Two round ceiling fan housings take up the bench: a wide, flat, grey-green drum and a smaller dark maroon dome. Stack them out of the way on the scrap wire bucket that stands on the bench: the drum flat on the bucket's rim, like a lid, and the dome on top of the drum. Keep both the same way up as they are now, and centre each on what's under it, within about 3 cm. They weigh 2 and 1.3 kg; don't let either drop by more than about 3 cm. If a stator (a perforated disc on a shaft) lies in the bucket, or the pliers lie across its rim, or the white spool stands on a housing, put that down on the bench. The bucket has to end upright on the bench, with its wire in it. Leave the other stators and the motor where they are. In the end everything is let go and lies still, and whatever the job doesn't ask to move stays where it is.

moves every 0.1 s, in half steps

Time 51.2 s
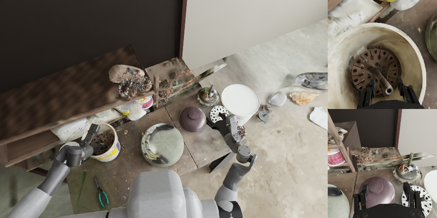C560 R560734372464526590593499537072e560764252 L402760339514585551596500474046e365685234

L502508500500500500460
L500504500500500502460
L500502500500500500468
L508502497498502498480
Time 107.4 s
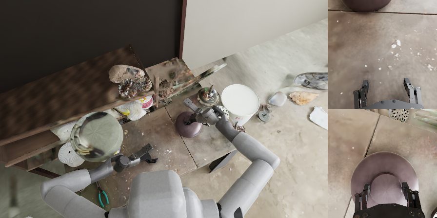C560 R530779389466586537570497572067e599704301 L474799335561568540555501416073e373715272

R519500519502504496490
R517500517
R515500513
R511500509
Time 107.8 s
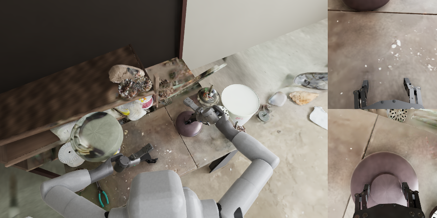C560 R531779390466587537570497571067e599704301 L474799335561568540555501416073e373715272

R512500507
R510500507502502498514
R510500507502502498506
R510500507502502498505
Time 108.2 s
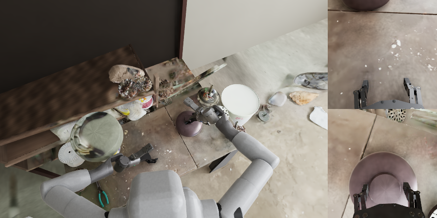C560 R532779390467586538570496571072e599704301 L474799335561568540555501416073e373715272

R506500502
R504500502
R504500502
R502504500496496502500
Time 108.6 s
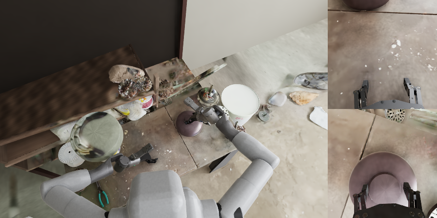C560 R532779391467586538570496571073e599704301 L474799335561568540555501416073e373715272

R502508500494492504500
R496506496496494502500
R491504489
R487504485
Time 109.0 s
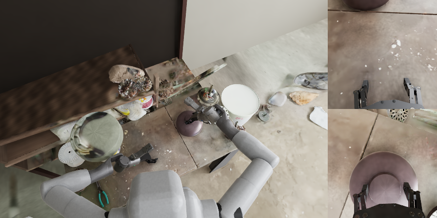C560 R532780391465587536568497573073e598704302 L474799335561568540555501416073e373715272

R483504481
R476500478
R470498478
R464498473498498506500
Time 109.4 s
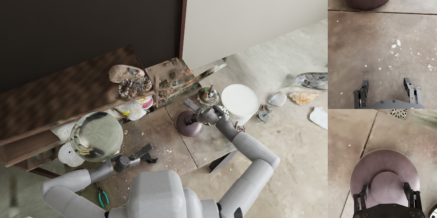C560 R532781389468587537569495572073e599704301 L474799335561568540555501416073e373715272

R456498467498496506500
R449500458496494506500
R447500456496494506500
R447502454496496506500e500496500
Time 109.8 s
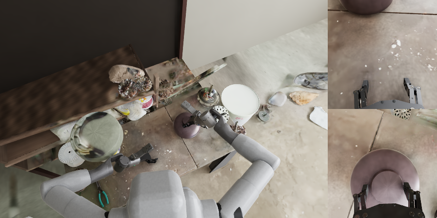C560 R528780385468587538570495571073e600705300 L474799335561568540555501416073e373715272

R447502452493496508500e500494502
R447502452496494506500
R447502454496494506500
R447502452494494506500
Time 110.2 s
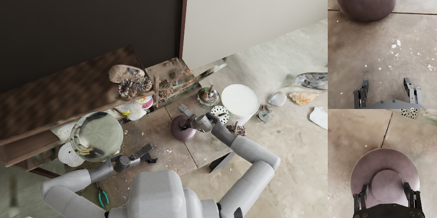C560 R522780379468587538570495571073e600705300 L474799335561568540555501416073e373715272

R447502452494494506500
R446502450496494506500
R446504448496494506500
R446504448494494506500e493498508
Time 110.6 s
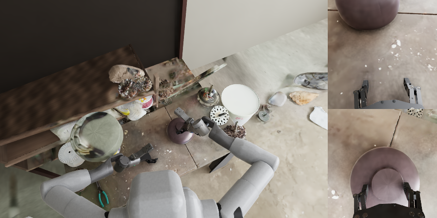C560 R518781375468587538570495571073e600706299 L474799335561568540555501416073e373715272

R448502450494494506500e493494510
R448502450496492506500
R448502450496494506500
R448502450494494506500
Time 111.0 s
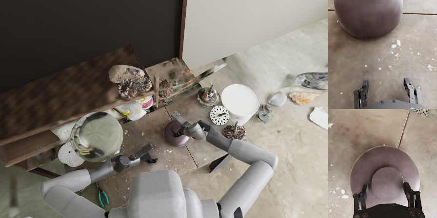C560 R512781369468587538570495571073e599706300 L474799335561568540555501416073e373715272

R446502448494494506500
R448502448494494506500
R449502452494494506500
R457502459494494506500
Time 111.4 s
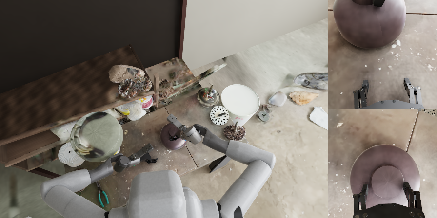C560 R507781364468587538570495571073e598707301 L474799335561568540555501416073e373715272

R461500463496494506500
R465500463496494506500e493494508
R465502463494494506500e493492510
R469502466494494504500
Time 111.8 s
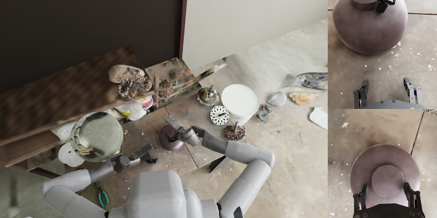C560 R505781361467587538570495571073e597706302 L474799335561568540555501416073e373715272

R468500468496494506500
R467500465494494506500
R469502466494496506500
R472502470494496504500
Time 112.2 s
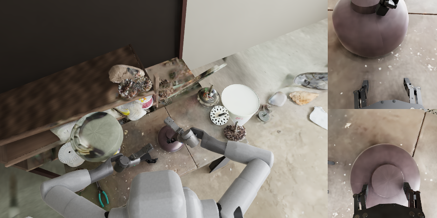C560 R503781360467587538570495571073e597707303 L474799335561568540555501416073e373715272

R474502472494494506500
R474502474494494506500
R478502474494496504500
R478502474494496504500
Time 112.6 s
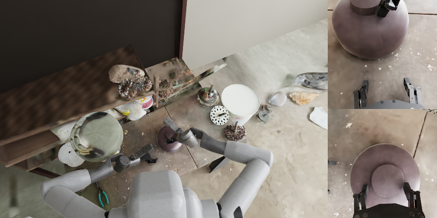C560 R502781359467587538570495571073e597707303 L474799335561568540555501416073e373715272

R478502476494494506500
R483502481496496504500
R489502485
R491500487
